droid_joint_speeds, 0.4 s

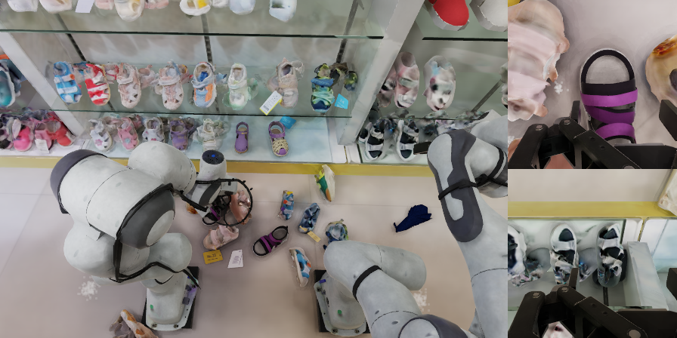R joints -8 -54 -28 -151 -10 125 -27, 332 -524 415, 48 0 -88, 0 100 0, 88. L joints 13 -10 -43 -168 -4 155 20, 282 185 66, -6 12 -99, 71 70 4, 80. Camera -192 9 1108, 54 1 -84, 3 -100 0

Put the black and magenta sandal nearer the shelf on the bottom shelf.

[0.00, 0.00, 0.00, 0.00, 0.00, 0.00, 0.00, 0.00, 0.14, 0.24, 0.02, 0.02, 0.59, 0.14, -0.41, 0.08]
